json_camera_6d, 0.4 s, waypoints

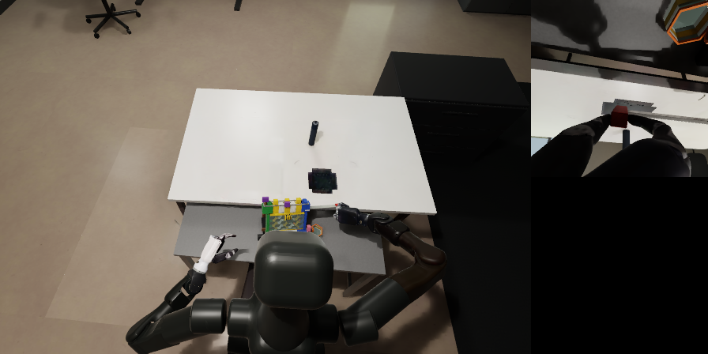R 339 156 1304, -5 -15 99, -99 12 -3, 17, tips -10 89 172, -11 128 185, -17 88 124, -37 96 123, -56 103 119. L -121 259 1136, 93 -15 35, -11 -99 -12, 46, tips -11 88 166, -12 156 169, 6 108 114, 22 106 114, 43 109 112. Camera 1281, 1 -53 -85
{"right": {"position": [0.339, 0.156, 1.304], "rotation": [0.117, 0.981, 0.158, -0.992, 0.123, -0.027], "gripper": 0.017, "thumb": [-0.010, 0.089, 0.172], "index": [-0.011, 0.128, 0.185], "middle": [-0.017, 0.088, 0.124], "ring": [-0.037, 0.096, 0.123], "little": [-0.056, 0.103, 0.119]}, "left": {"position": [-0.121, 0.259, 1.136], "rotation": [-0.361, -0.072, 0.930, -0.113, -0.986, -0.120], "gripper": 0.046, "thumb": [-0.011, 0.088, 0.166], "index": [-0.012, 0.156, 0.169], "middle": [0.006, 0.108, 0.114], "ring": [0.022, 0.106, 0.114], "little": [0.043, 0.109, 0.112]}}

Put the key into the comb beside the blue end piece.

{"right": {"position": [0.325, 0.159, 1.301], "rotation": [0.114, 0.981, 0.156, -0.992, 0.121, -0.035], "gripper": 0.000, "thumb": [-0.010, 0.089, 0.172], "index": [-0.011, 0.128, 0.185], "middle": [-0.017, 0.088, 0.124], "ring": [-0.037, 0.096, 0.123], "little": [-0.056, 0.103, 0.119]}, "left": {"position": [-0.121, 0.260, 1.135], "rotation": [-0.360, -0.071, 0.930, -0.114, -0.986, -0.120], "gripper": 0.050, "thumb": [-0.010, 0.089, 0.166], "index": [-0.012, 0.155, 0.169], "middle": [0.006, 0.108, 0.114], "ring": [0.022, 0.106, 0.114], "little": [0.043, 0.109, 0.112]}}
